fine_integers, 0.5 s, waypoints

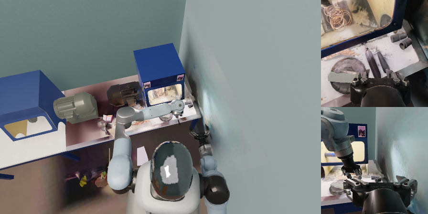R 423 -210 190, 96 15 -24, 16 -99 2, 104. L 565 -70 53, 28 -8 -96, -7 -100 7, 50. Camera -44 30 1357, 45 3 -89, 7 -100 0
42293,-21040,18965,-24007,-2022,-18831,10360,56469,-6954,5271,30334,-907,4401,4978

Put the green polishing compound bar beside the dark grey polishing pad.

42293,-21040,18965,-24007,-2023,-18831,10360,55531,-3461,5629,29699,-10075,4205,5026
